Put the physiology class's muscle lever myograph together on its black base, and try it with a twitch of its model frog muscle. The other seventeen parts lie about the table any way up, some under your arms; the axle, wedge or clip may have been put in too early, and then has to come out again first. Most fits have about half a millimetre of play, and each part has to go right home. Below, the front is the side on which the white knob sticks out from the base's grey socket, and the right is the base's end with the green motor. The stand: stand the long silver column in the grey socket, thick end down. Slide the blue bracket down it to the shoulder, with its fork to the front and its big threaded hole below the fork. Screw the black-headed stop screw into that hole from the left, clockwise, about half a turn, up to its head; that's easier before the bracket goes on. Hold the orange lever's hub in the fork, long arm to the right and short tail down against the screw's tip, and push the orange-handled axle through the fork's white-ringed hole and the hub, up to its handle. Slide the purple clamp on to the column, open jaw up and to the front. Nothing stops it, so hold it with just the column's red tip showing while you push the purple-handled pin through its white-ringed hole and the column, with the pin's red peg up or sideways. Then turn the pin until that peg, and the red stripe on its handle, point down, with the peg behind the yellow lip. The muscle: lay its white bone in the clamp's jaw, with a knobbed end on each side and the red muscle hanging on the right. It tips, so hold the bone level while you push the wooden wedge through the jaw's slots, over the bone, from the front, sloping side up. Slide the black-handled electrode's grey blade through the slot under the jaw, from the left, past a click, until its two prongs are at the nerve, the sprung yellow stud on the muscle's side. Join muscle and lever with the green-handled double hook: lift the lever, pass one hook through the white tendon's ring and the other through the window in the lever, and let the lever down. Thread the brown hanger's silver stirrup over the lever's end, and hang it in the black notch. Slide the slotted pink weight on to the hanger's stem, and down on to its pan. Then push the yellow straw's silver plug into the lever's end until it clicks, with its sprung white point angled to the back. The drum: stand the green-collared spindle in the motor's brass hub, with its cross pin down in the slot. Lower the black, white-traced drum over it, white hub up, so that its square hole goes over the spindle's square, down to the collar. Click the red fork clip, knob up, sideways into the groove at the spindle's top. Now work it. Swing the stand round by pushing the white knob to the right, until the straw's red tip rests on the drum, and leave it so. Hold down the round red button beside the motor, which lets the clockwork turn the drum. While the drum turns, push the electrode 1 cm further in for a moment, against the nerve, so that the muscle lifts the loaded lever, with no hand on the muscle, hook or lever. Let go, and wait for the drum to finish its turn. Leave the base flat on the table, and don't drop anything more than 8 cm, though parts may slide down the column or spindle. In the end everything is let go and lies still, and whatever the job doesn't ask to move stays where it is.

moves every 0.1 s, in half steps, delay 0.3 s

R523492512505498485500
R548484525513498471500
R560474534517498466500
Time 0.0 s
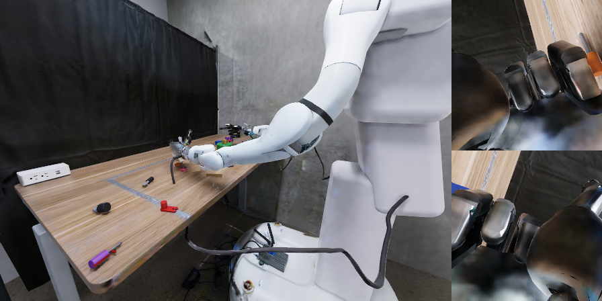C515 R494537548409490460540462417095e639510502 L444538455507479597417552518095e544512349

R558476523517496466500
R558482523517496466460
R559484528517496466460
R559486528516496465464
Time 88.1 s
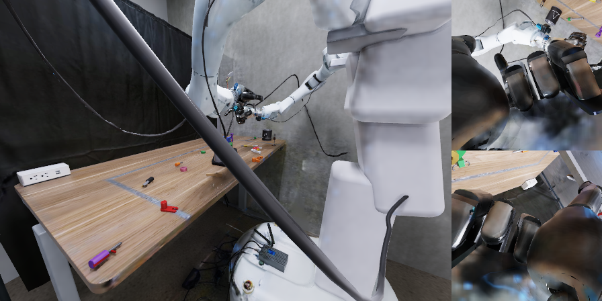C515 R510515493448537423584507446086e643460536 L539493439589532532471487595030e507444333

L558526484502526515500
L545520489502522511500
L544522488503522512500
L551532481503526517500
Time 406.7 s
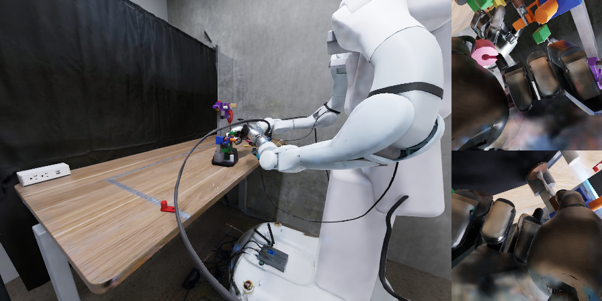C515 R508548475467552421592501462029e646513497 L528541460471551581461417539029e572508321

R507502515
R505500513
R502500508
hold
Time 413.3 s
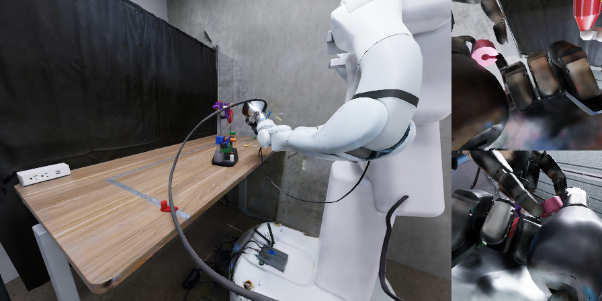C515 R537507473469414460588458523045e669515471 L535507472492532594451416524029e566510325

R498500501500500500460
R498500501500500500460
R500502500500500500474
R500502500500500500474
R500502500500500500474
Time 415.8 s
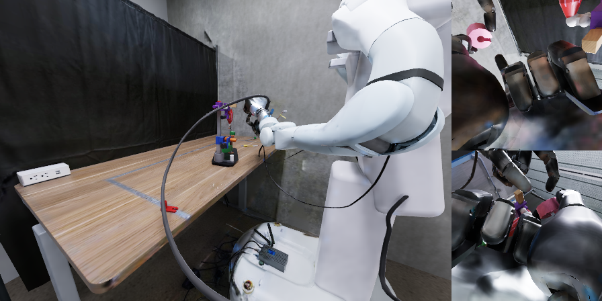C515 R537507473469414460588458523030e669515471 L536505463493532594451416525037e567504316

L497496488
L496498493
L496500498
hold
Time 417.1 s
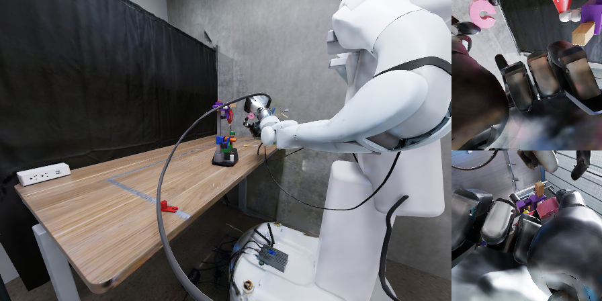C515 R531513468460431440586448503030e670515473 L536503460492532594451416524037e567502314

R490536515535508493490 L497530499492504510500
R493536516534508494490 L497560499485508521500e482496501
R497524514521506497490 L496550500487506517500e488500503
R497522514520506495490 L489550497486504515500
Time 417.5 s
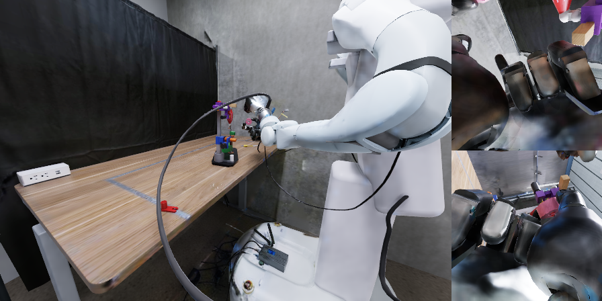C515 R529521469453450427582445485030e671514476 L536505460493533594453416526037e566502314

R496532516526506493490 L488560496483506522500
R498526515523504496490 L488554496485506518500
R498524515523504496490 L486552492486506515500
R497530518526506493490 L486562488484506519500
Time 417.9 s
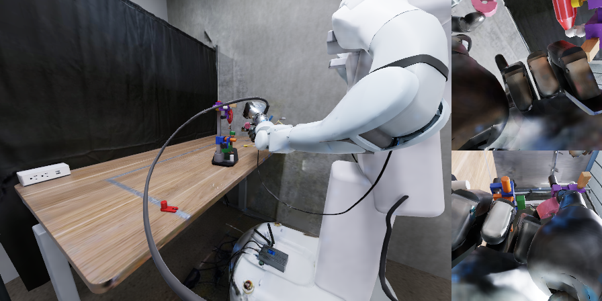C515 R528526472448465422579446471030e672513478 L535517459491543590467414538037e562501314

R498524515523506496490 L486556488484506516500
R498524513523504496490 L483554487484506516500
R498530513525504495490 L478560483483506518500
R498526513523504496490 L478558483484506516500
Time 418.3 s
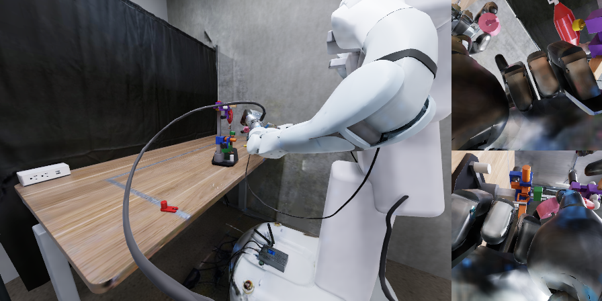C515 R527531474445480419576449460030e673511480 L532528457489550586478415547037e557499314

R497524511523504496490 L476556479483506515500
R497526511525504495490 L472558477481506516500
R496526509523504496490 L471558475483504518500
R497526507523504496490 L469556472483504515500
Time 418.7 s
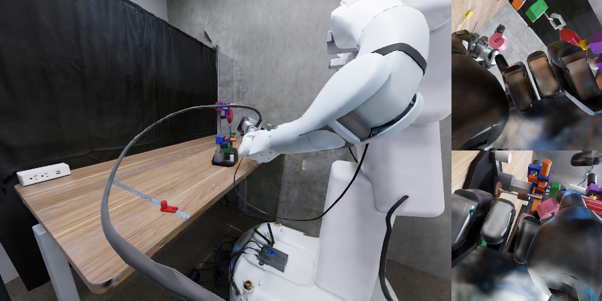C515 R527537477442495419573454450030e673510482 L527539454486558580490419557037e553497314

R498526504525504495490 L465556469483504515500
R498526504524504493490 L463554469481504516500
R495530503528506492490 L480532482489504509500e480488502
R491532501533506492490 L494512494
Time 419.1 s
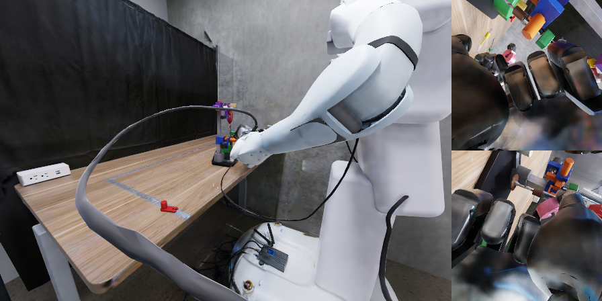C515 R526542479439513422570462439030e674509484 L520551447480567572502427568037e549494315

R491532493534506491490
R489530490536506490490
R485524483535506493490e492500510
R483522480535504493490e486504508
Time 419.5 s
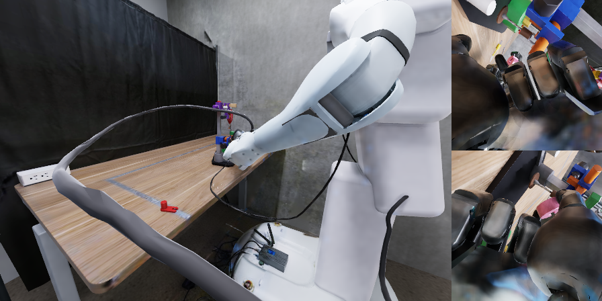C515 R524548479437532429565472430030e674509485 L518554446480568570505429570037e547493315

R482522471534504491490
R482518466533506492490
R486508473520502495490
R485504479510500497490
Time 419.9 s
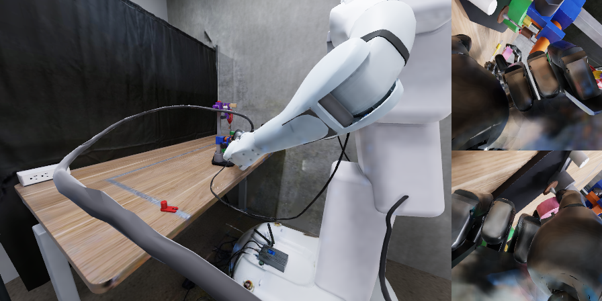C515 R521554477437553443561488421030e672510485 L518554446480568570505429570037e547493315

R483504491510502497490
R482504490509502499490
R483502491506502499490
R487506494506502499490
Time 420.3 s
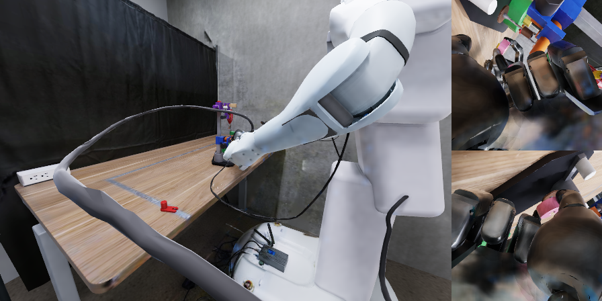C515 R518555472438560450559495420030e668512484 L518554446480568570505429570037e547493315

R487506494508500498490
R487506494508500498490
R488504496
R493504497
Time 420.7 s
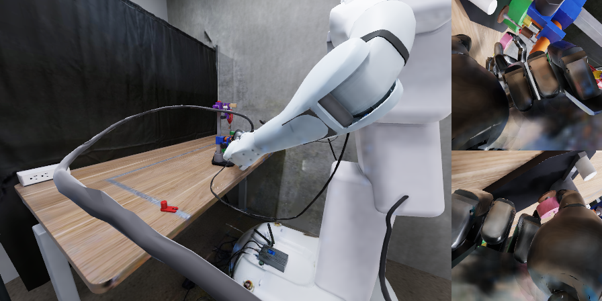C515 R515555470438563454559499419030e665514483 L518554446480568570505429570037e547493315

R499504503
R500504504
R502504503
R502502503
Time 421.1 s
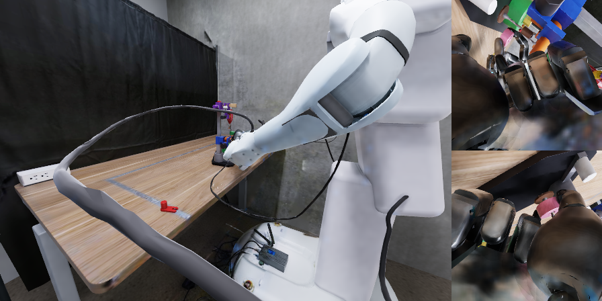C515 R514556469438564455559500419030e663515482 L518554446480568570505429570037e547493315

R501502502
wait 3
R496500500502502499490
R491502501501504497490
R486500497
R486500497498504501490
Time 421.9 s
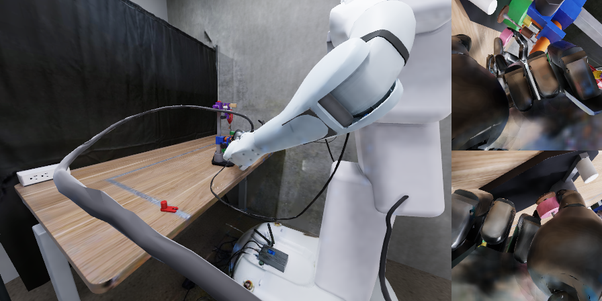C515 R514556470438565456558500418030e662515482 L518554446480568570505429570037e547493315

R486500497
R486502497
R486500499
R487498498
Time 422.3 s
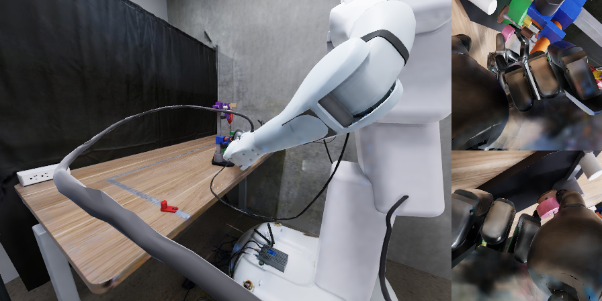C515 R512556470437565457556499417030e660516481 L518554446480568570505429570037e547493315

R486498497
R486500497
R486500497
R486500497
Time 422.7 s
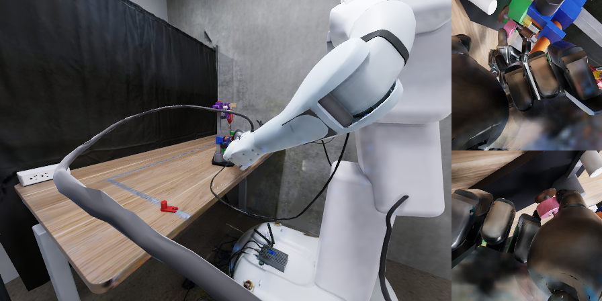C515 R509556470437565457556499417030e658517480 L518554446480568570505429570037e547493315

R486498497
R486500497
R492500498
R498500497
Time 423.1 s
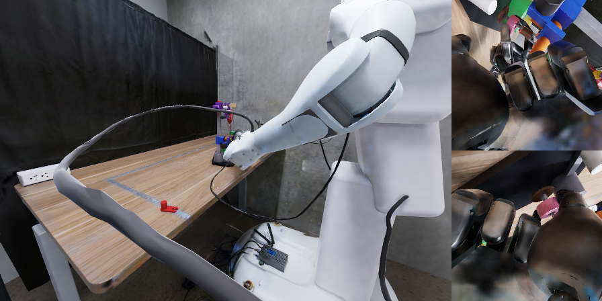C515 R507556470437565457556499417030e656518480 L518554446480568570505429570037e547493315

hold
hold
R500504496
R501508495
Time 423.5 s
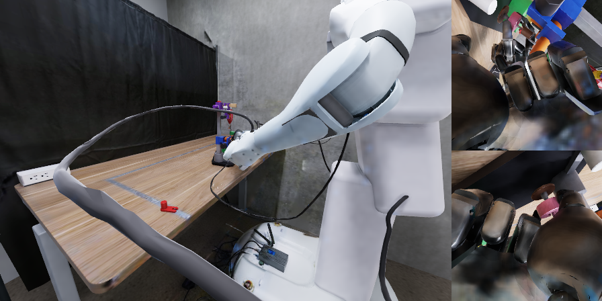C515 R506557469437565457556499417030e654518480 L518554446480568570505429570037e547493315

R500510496
R501510497
R499510498
R499510498
R499506498
hold
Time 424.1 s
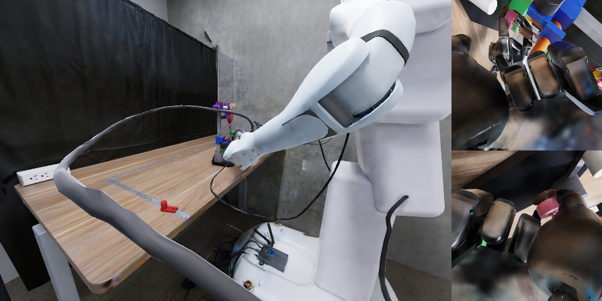C515 R506559469437565457556500417030e654518480 L518554446480568570505429570037e547493315

hold
hold
hold
hold
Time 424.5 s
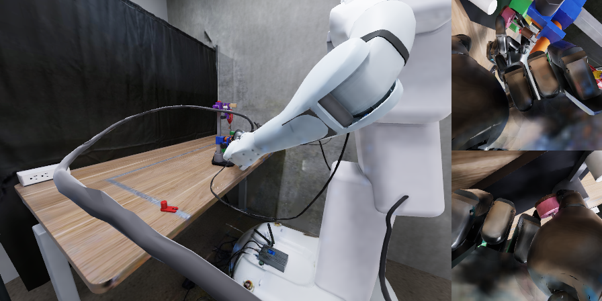C515 R506560469437565457556499417030e654518479 L518554446480568570505429570037e547493315

R499500498500500500518
R500500500500500500518
R500500500500500500515
hold
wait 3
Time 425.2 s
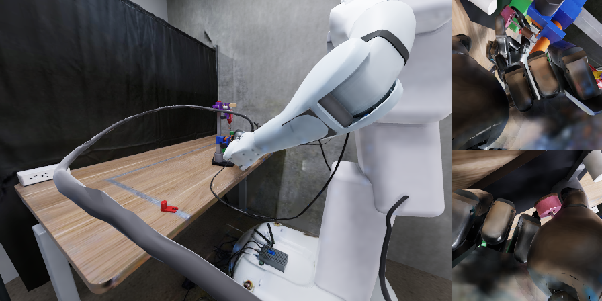C515 R506560469437565457556499417041e655518480 L518554446480568570505429570037e547493315

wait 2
R515500510
R527500519
R531502521
R517500513
R515498510
R515498510
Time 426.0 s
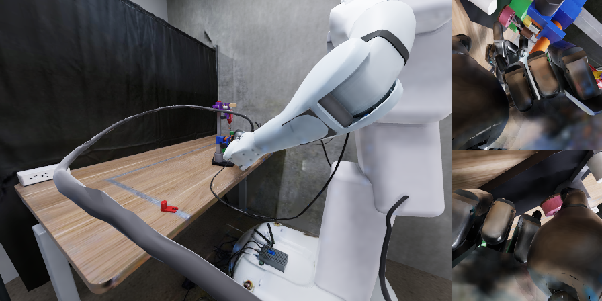C515 R510560472437565457556499417041e658517481 L518554446480568570505429570037e547493315

R515500510
R514500508
R514500508
R514500508
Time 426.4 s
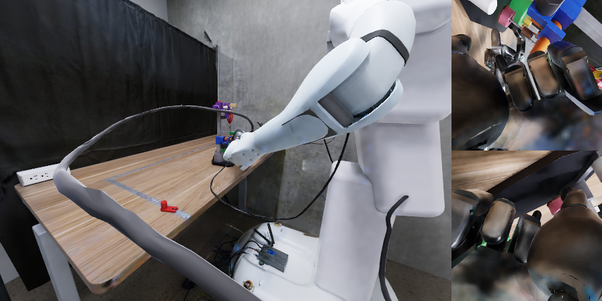C515 R512560473437565457556499417041e661516482 L518554446480568570505429570037e547493315

R512500509
R508498505
hold
hold
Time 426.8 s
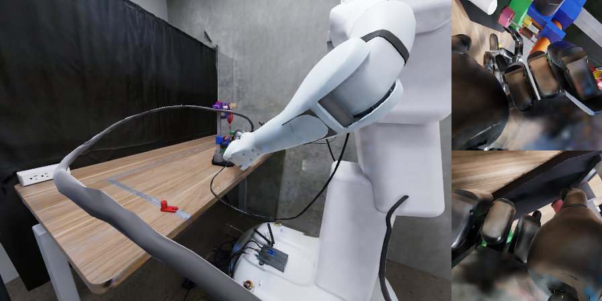C515 R515560475437565457556499417041e663515482 L518554446480568570505429570037e547493315

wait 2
R520496521507500491500
R538490545511498484500
R547484558515498482500
R531486540510500489500
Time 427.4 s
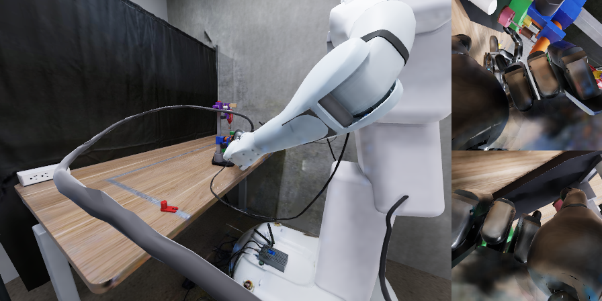C515 R516560476439567458556499417041e665513484 L518554446480568570505429570037e547493315

R527488542510500489500
R534490552512498486500
R535484570516500484500
R522486545512500488500
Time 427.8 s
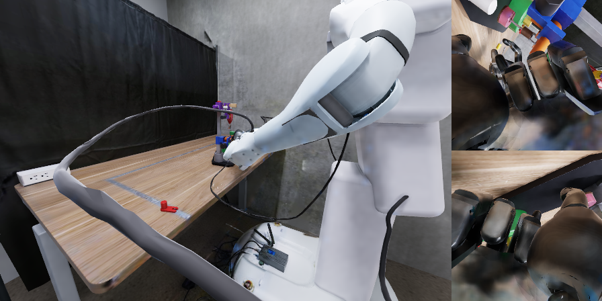C515 R524558485446576462557499418041e668509491 L518554446480568570505429570037e547493315

R518486545512500488500
R521488558511498484500
R524482574516498484500
R513484553511500491500
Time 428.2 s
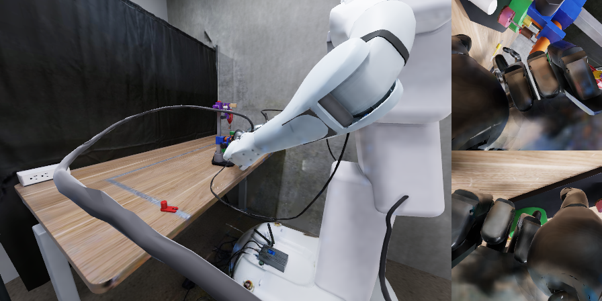C515 R530556495455584469558500418041e669504499 L518554446480568570505429570037e547493315

R511488549510500489500
R514490559511500484500
R514482578516500484500
R507484554511500491500
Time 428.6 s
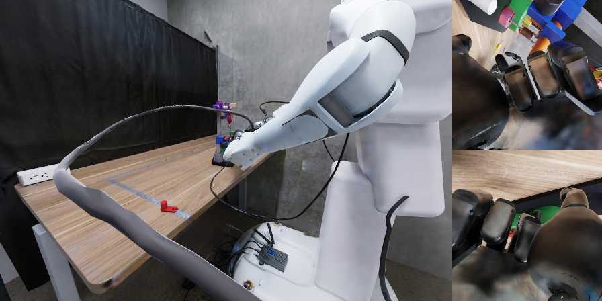C515 R534554506464590475559501419041e668498506 L518554446480568570505429570037e547493315

R507490554510500489500
R510494564511498484500
R509488581516500484500
R505490555512500488500
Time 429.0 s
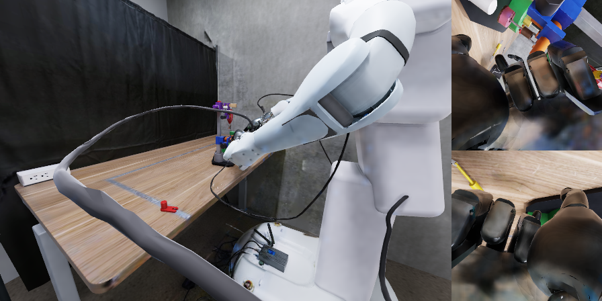C515 R536552518473595482559502419041e666492513 L518554446480568570505429570037e547493315

R505494551510500489500
R507498561511498484500
R505492579515498482500
R502492555510500489500
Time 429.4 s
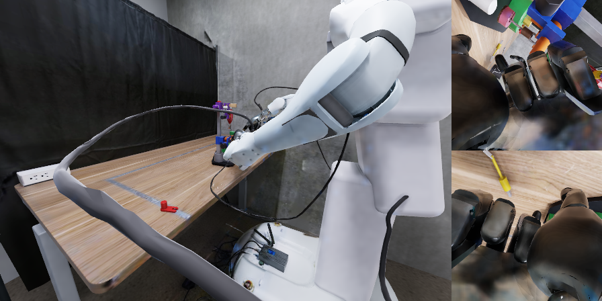C515 R538551530483598490560502420041e662486519 L518554446480568570505429570037e547493315

R502496555510500489500
R505500562511498484500
R503494580516500484500
R502494555510500489500
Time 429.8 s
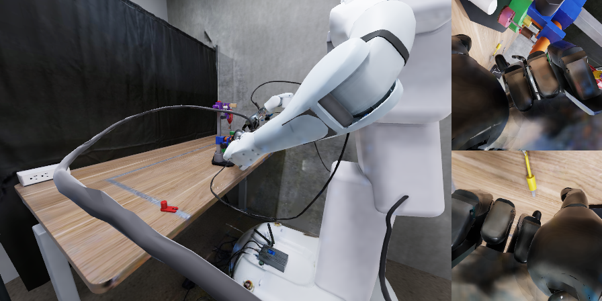C515 R539550541492600497561502421041e658481524 L518554446480568570505429570037e547493315

R503500552509500488500
R505502562511498484500
R502498578516498484500
R502498555510500489500e482508501
